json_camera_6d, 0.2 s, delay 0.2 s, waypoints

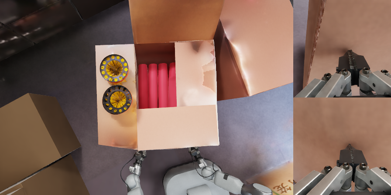R 350 350 1381, -38 -81 45, 80 -53 -27, 0. L -13 365 1315, 30 -80 51, 91 9 -40, 0. Camera 1794, 0 -8 -100
{"right": {"position": [0.350, 0.350, 1.381], "rotation": [-0.454, -0.256, -0.853, 0.804, -0.531, -0.268], "gripper": 0.000}, "left": {"position": [-0.013, 0.365, 1.315], "rotation": [-0.272, -0.588, -0.762, 0.914, 0.090, -0.396], "gripper": 0.000}}

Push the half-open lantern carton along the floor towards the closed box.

{"right": {"position": [0.353, 0.350, 1.379], "rotation": [-0.453, -0.257, -0.854, 0.805, -0.529, -0.268], "gripper": 0.000}, "left": {"position": [-0.012, 0.365, 1.312], "rotation": [-0.270, -0.591, -0.760, 0.913, 0.094, -0.397], "gripper": 0.000}}
